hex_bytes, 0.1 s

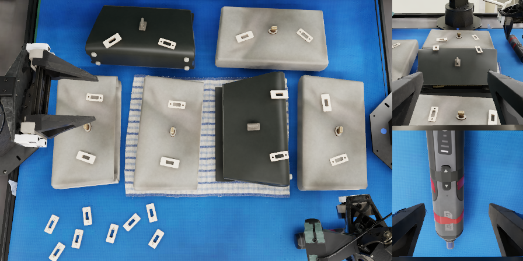R 294 722 -58, 1 100 2, -11 -1 99, 58. L -170 505 161, 99 11 -1, -1 -2 -100, 59. Camera 778, -1 98 21, 100 1 0

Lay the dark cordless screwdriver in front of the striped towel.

8217EA860800800800000800800800800800800000
